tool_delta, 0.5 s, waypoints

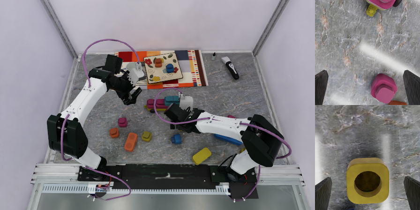R 99 898 399, 3 80 60, 100 -1 -3, 74. L -149 791 499, 50 82 28, 49 0 -87, 74. Camera 951, -3 87 49, 100 3 0

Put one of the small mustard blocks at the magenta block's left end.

R490498509504498498501
